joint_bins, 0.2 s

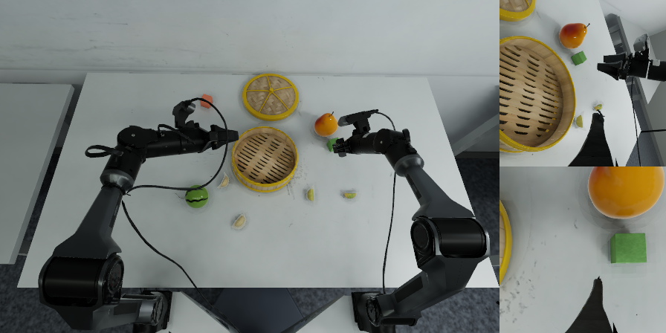R joints -1 109 -79 14 37 -25, 465 -263 98, 45 15 -88, 30 -95 -1, 62. L joints -2 95 -75 -71 62 35, 388 99 266, 34 -84 -41, -32 -52 79, 62. Camera 52 51 840, 41 -1 -91, 1 -100 2

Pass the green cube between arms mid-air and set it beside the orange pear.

128 128 128 128 128 128 159 128 128 128 128 128 128 159
